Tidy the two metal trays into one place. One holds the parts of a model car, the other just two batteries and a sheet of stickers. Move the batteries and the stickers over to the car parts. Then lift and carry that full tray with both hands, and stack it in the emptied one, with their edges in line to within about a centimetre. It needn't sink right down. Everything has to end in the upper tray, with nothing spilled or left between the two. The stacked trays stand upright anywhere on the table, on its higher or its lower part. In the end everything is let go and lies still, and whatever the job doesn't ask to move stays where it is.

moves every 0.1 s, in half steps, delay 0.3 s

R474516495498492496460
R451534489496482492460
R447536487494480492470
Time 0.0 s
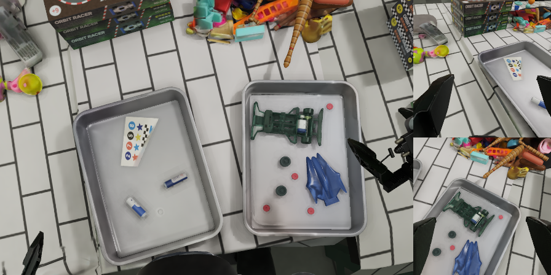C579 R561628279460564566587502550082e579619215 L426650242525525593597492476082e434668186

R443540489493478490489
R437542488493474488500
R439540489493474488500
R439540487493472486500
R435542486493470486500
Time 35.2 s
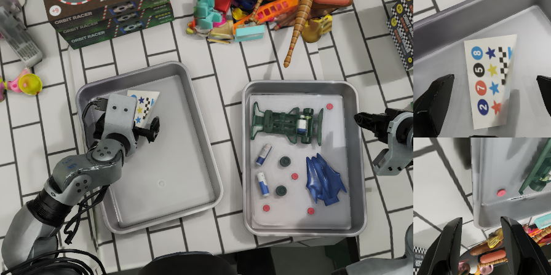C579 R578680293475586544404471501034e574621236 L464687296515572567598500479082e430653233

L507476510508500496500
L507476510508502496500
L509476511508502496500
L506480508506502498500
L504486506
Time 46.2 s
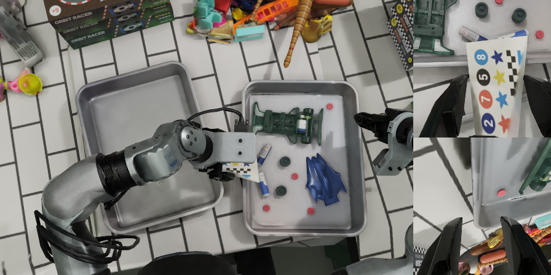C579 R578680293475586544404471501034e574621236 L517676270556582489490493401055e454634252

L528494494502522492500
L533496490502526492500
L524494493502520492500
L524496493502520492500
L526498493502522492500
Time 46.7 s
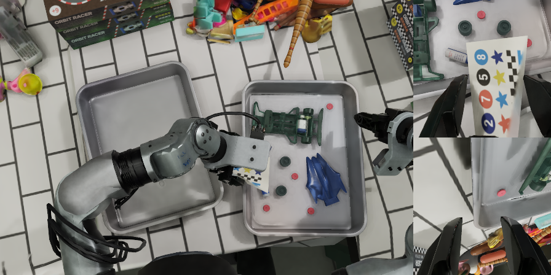C579 R578680293475586544404471501034e574621236 L522677267556580478473493404055e458635253

L533500490503528490500
L524498493502520492500
L522500495502520492500
L523502491500522492500
L527504489501526490500
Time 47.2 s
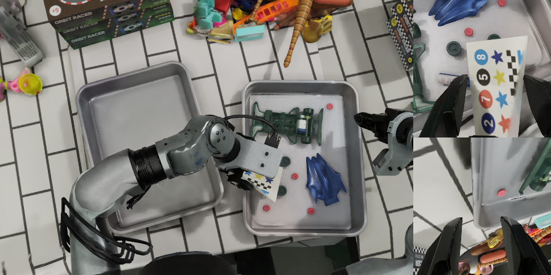C579 R578680293475586544404471501034e574621236 L528678264555577469458493409055e463637254

L520500495502518492500
L518500495502518492500
L516502495502518492500
L518506493502520492500
L516504497502516492500
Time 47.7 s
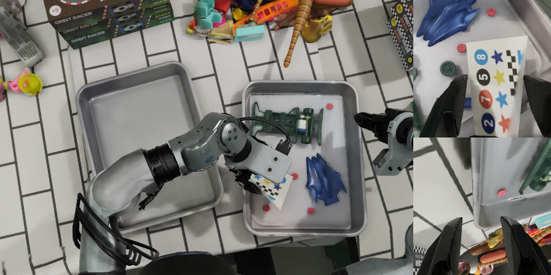C579 R578680293475586544404471501034e574621236 L532680262554575461446494416055e468640254

L514504497502516492500
L510498501502510494500
L508500500502508496500
L506502500502506496500
L506504498502508496500
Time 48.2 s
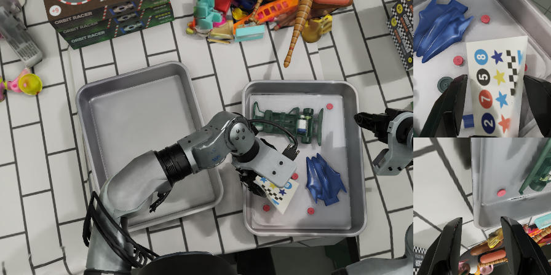C579 R578680293475586544404471501034e574621236 L535683260552572454436496423055e473643253

L506504500502508496500
L508504498502508496500
L506502500502506496500
L504502500502506496500
L504502500502506496500
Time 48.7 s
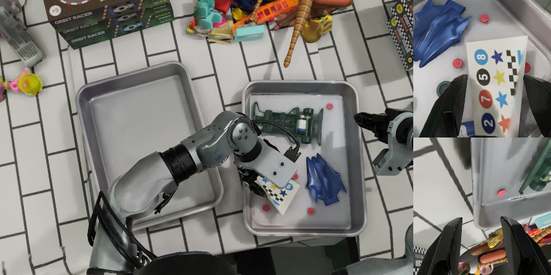C579 R578680293475586544404471501034e574621236 L536685260551571452434497425055e475644253

L506502500502506496500
L506502500504506496500
L506502498504506496500
L504502498502506496500
L506502498502506496500
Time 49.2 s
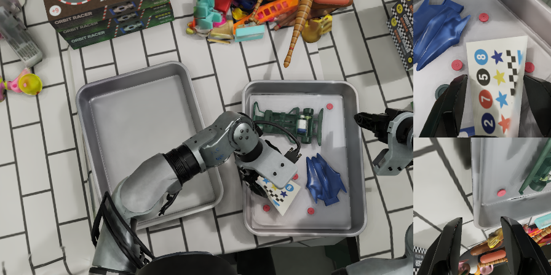C579 R578680293475586544404471501034e574621236 L537687260550571451432498427055e476646252

L506502500502506498500
L504502500502506498500e510492499
Le506490500
L502496500
L504496500
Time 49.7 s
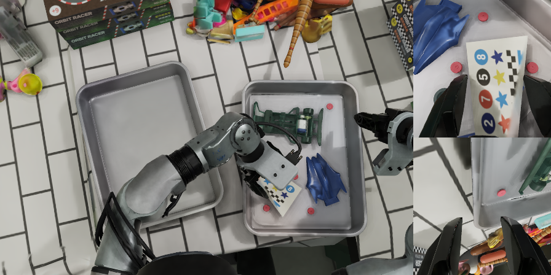C579 R578680293475586544404471501034e574621236 L538688259550571449430498429055e478647252

L502496500
L502496500
L502496500
L502496502
L502496502
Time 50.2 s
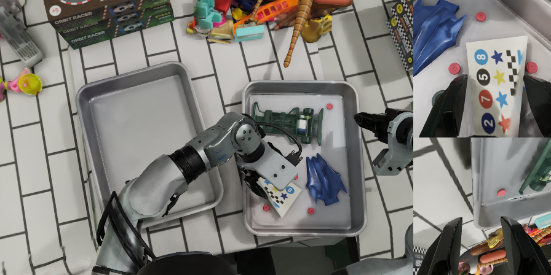C579 R578680293475586544404471501034e574621236 L537688259549570449429498430055e479646252

L502496500
hold
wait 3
L500500500500500500514
L500500500500500500511
L500500500500500500506
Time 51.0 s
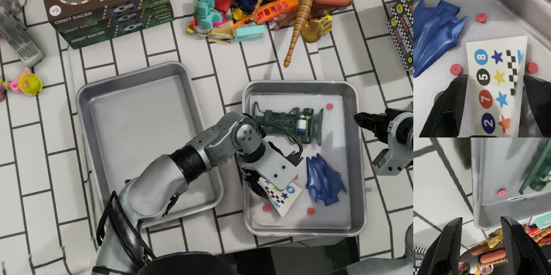C579 R578680293475586544404471501034e574621236 L538688259549571449428499430055e479646252

hold
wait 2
L494478502504504500500
L490454501508508500500
L484450501518518501500
L480462495524526501500
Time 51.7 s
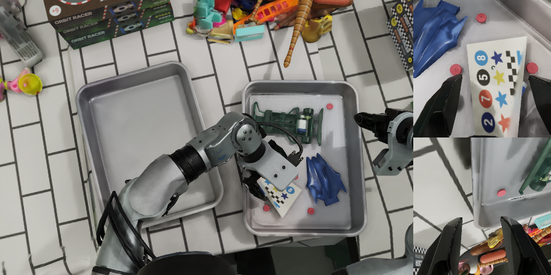C579 R578680293475586544404471501034e574621236 L537687259549571449428500430066e478644252

L476476495530530502500
L474482499532532500500
L474490499534532502500
L472492500534530502500
L480498501522520501500
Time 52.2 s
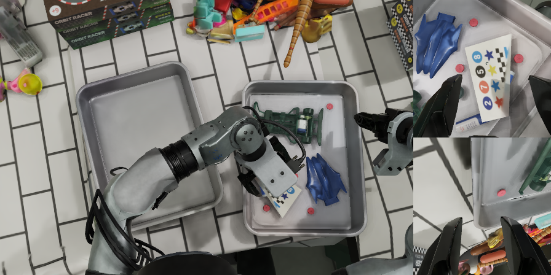C579 R578680293475586544404471501034e574621236 L533678260541580456418511444066e474637253

L484500501522520499500
L484500503524522499500e488472497
L482498503522518501500e488472497
L484502501520518501500
L484504499518516499500
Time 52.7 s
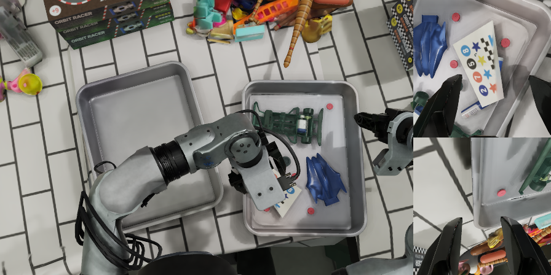C579 R578680293475586544404471501034e574621236 L529676261534588467409521463066e470632254

L482502505522518499500
L486502503516514499500
L490504503514512499500
L490504503514512499500
L488504503516512499500
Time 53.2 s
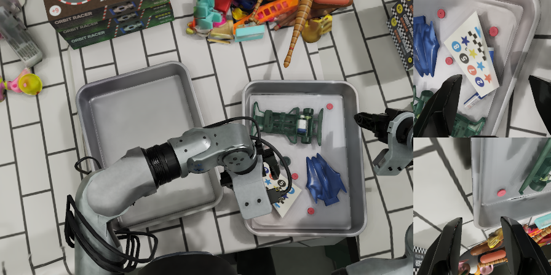C579 R578680293475586544404471501034e574621236 L525676260530592475406525478066e467628253

L488504503514512499500
L490504503514510501500
L494504504510506501500
L494504504508506500500
L494506506508504498500
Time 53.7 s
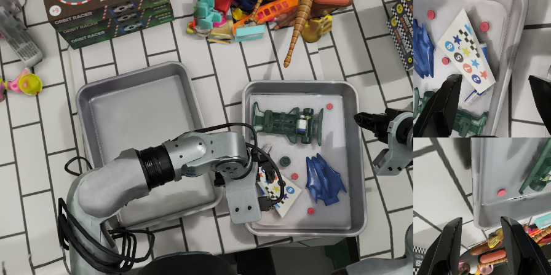C579 R578680293475586544404471501034e574621236 L523677261529594481405527487066e465627253

L492506506508506498500
L492508504508506498500
L492508504508506500500
L492508504508506500500
L492508504508506500500
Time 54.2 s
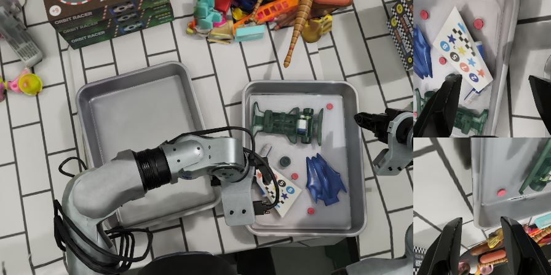C579 R578680293475586544404471501034e574621236 L522678261529595486404528494066e464626253

L494508506508506498500
L494508504508506498500
L496504504506504498500
L496504502
hold
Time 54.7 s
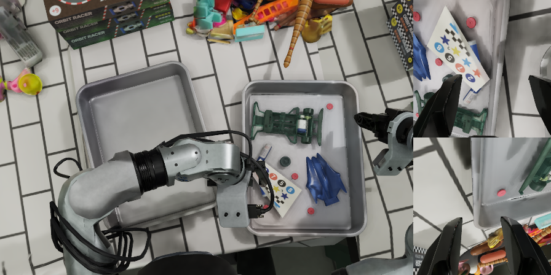C579 R578680293475586544404471501034e574621236 L521679261529595490404529499066e463626253

L498502504
L500502504
L500502504
L500500504
hold
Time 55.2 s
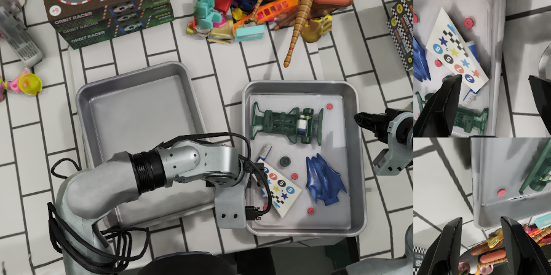C579 R578680293475586544404471501034e574621236 L521679261529595490404529501066e462626253

hold
hold
hold
hold
R500506500 L500506500500500500466
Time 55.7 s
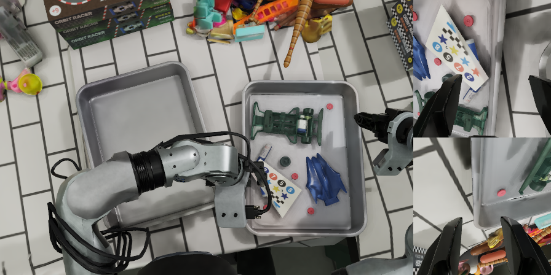C579 R578680293475586544404471501034e574621237 L520679261529595491404529501066e462626253

R498510502 L502512500500500500466
R498514502 L504516500500500500479
R496512504 L504516500
R496512504 L504514500
R496512504 L504512500
R498508502 L504510500
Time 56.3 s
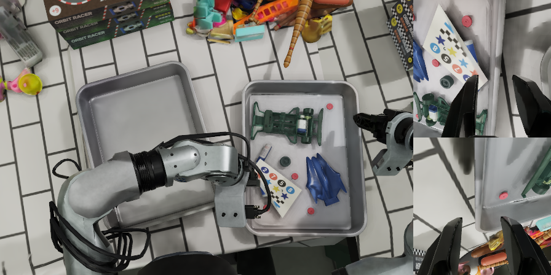C579 R578682293475587543404472501034e574622237 L521681261529595490404529501033e462627253

R498508502 L502510500
R498508500 L502510500
R498510500 L502510500
R498508500 L502510500
R498508500 L502510500
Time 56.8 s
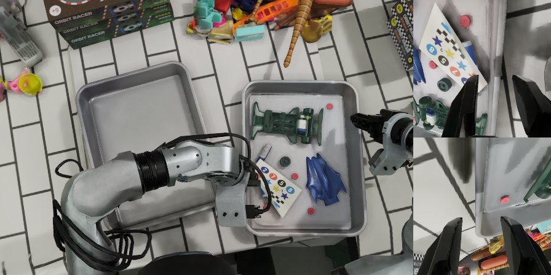C579 R578684293475587543404472501034e574623238 L521683261529595491404529501033e463628253

R496508500 L504510498
R496510502 L504510498
R498510502 L502510500
R498510500 L502510500
R500508500 L502510498
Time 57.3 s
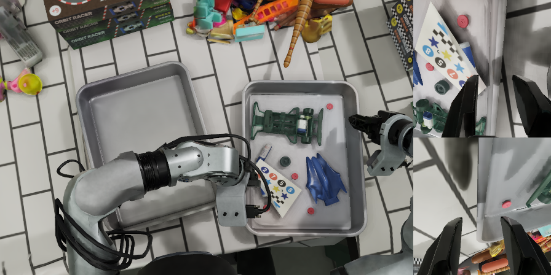C579 R577686293475587543404472501034e574623238 L522685261529595490404529501033e463629253

R498506502 L502508498
L502506500
L502504498
hold
hold
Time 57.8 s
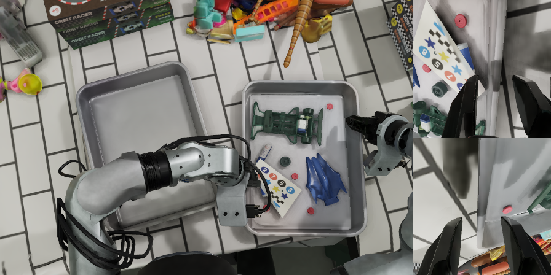C579 R577687293475587543404471501034e574624238 L522687262529595491404529500033e464630254

hold
R502500500502500500466 L500502498498500500467
R502500500502500500466 L500500498500500500467
R500500500502500500480 L500500498500500500481
R498500498500500502493 L498500500500500502492
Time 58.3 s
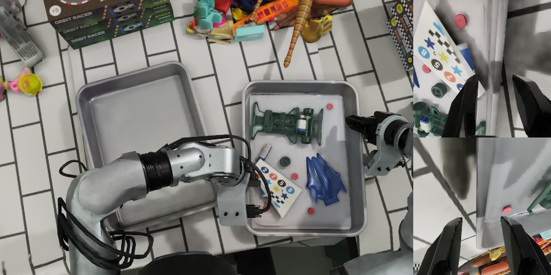C579 R577688293475586544404471501020e574624238 L522687262529595491404529500018e464630254

R498500498500500502493 L498500500500500502492
R498500498500500500493 L500500500500500500492
hold
hold
hold
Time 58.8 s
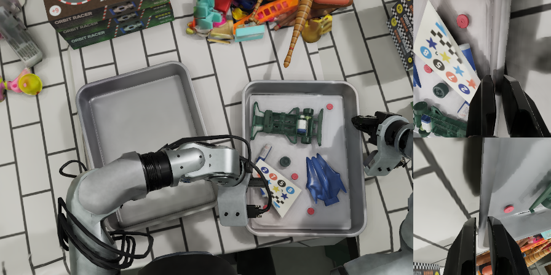C579 R577688293475586544404472501008e574624238 L522687261530595491405530500008e464630254

hold
R486468501 L488468499
R472436502500496500493 L476436499500498500492
R464440504 L472440496
R466466504500494500493 L474464493498498500492
R468484504 L476482495
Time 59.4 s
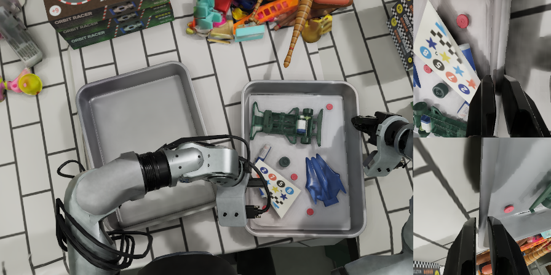C579 R575683294475586545404471502008e575623237 L520683262529595491404530500009e462629253

R467482508500494500493 L474482499500496500492
R465482510 L474482501
R465482510 L474480499500496500492
R465480510502496500493 L474480501
R467480510 L476482501
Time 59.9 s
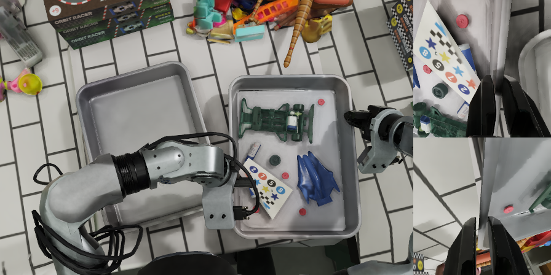C579 R568678294474587542404472498008e574619235 L514677261530595490404529498009e456624251

R467484510 L474486503502496498492
R463488510504496500493 L472490500
R461490512504496500493 L470490502502496500492
R465490512504496500493 L472492502502496500492
R463488514504496500493 L472492504502496498492
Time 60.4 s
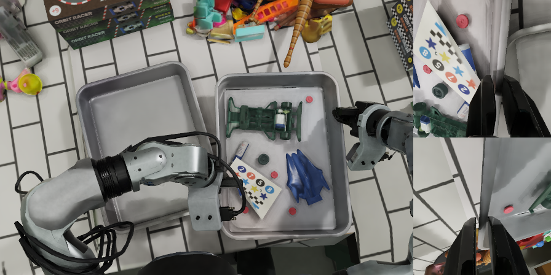C579 R561675294473587541404471497008e574618236 L508675260529595491404529496009e450623249

R463488514504496500493 L472492502502496498492
R463488514504496500493 L472492504
R465488512 L472494502502496500492
R463488512504496500493 L472494502
R463490512504496498493 L470496502502494500492
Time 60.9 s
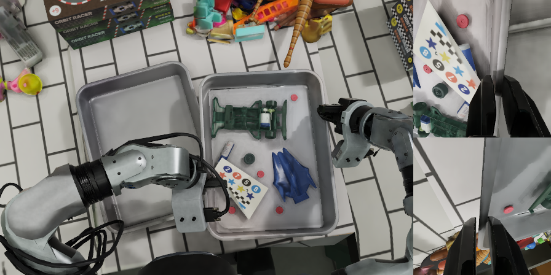C579 R554675296471587540405471494008e573618238 L502674260529595491404529493009e445622246

R463492514504496498493 L472498502
R463492512504496498493 L472498504
R463492512 L472498504502496498492
R463492512504496500493 L470498502
R461492512504494500493 L470498502502496498492
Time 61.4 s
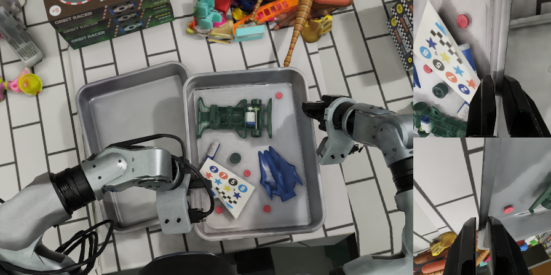C579 R547674297470587540405471492008e571618240 L495673260529595492405528491009e440622242

R463492510 L472498502502496500492
R463492510 L472500502
R463492510502496498493 L470500502500496500492
R461490512 L470500502
R461490512504496500492 L470498502502496500492
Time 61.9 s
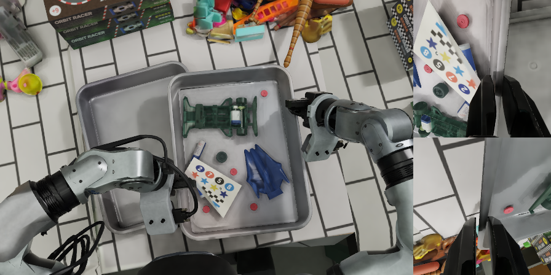C579 R540675298469587539405471489008e569617242 L489673259529595493405529489008e435623239

R461490512504496502492 L470498504502494500492
R461490512504496502493 L470498504
R461490510504496500492 L470500502
R463490510 L470500502502496498492
R461488510504496500492 L470500504
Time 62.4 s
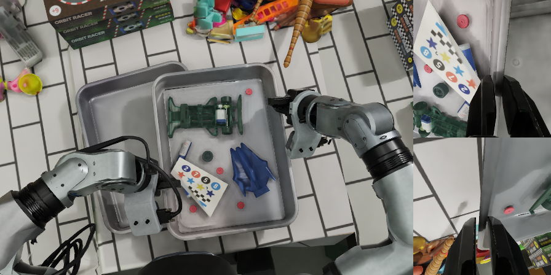C579 R532675299468587538405471486008e566617245 L483673259529595494405528486008e432623235

R461488510 L472500502502494500492
R463488512504496500492 L472498504
R461488510504496500492 L470498504
R461488512504496500492 L470500504500496500492
R459488510504496500492 L470500502
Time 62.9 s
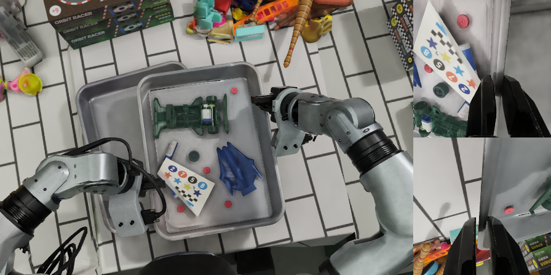C579 R525675300467587537405471484008e563617248 L476673259530595495406529484008e429624231

R459488510504494502492 L470500502500494498492
R459486510504496502492 L470500502
R459488512504496502492 L470500504502494498492
R459488512 L470500504
R461486512504496502492 L470498504502494500492
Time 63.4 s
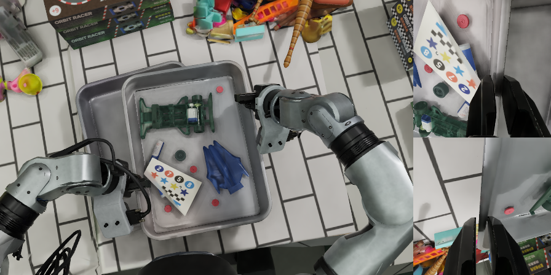C579 R518675301467587536406472482008e560618251 L471673259530595495406528482008e427625228

R461486510 L470498502
R461486510 L470500502
R461488510504496500492 L470500502500496498492
R461488510 L470500502500494498492
R463486510504496500492 L472500502
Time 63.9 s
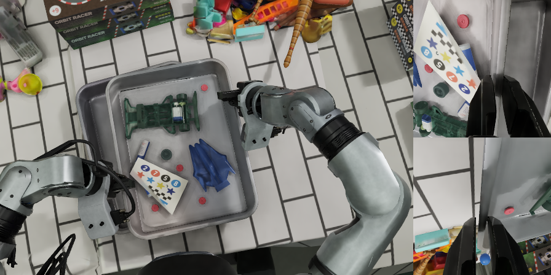C579 R510675302466587535406471479009e554618254 L464673259530595497406528479008e425625224

R474486507 L482500503
R475488509 L484500503
R473490509504498502492 L484502503502496498492
R471490508 L480504503
R472492506504496502492 L482504503502496498492
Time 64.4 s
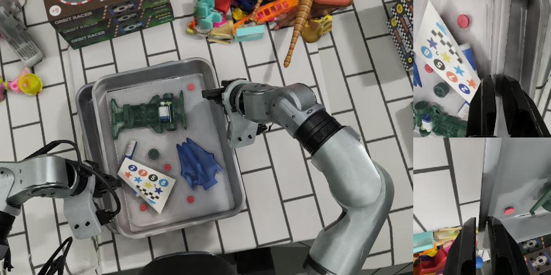C579 R505676303465587535407472478009e550619257 L459674259530595497407528478008e424626223

R476492507 L484504503
R478492507 L484502501500496500492
R478490507 L486502501
R478490505 L486502501
R482490505 L488504501
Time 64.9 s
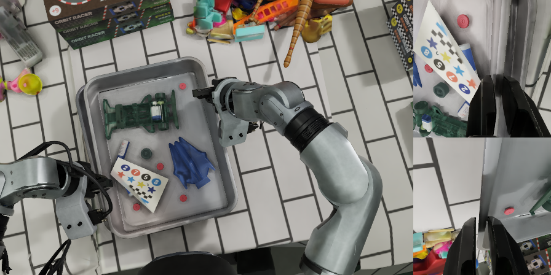C579 R501676304465587535407472476009e547620258 L455675259530595498407528476008e424626222

R482490505 L490504501500496498492
R482490505504498502492 L490502501
R482490505 L490502501
R484490505 L492502502
R484490505 L492502502
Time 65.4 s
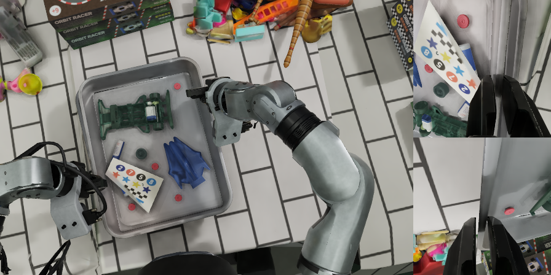C579 R498677304465587534407472475009e544620259 L453675259529596498407528476008e424627221

R484490505502498502492 L492502502
R484488507 L492502502
R484490505 L492502502
R484490505 L492502502500496498492
R484490505 L492502502
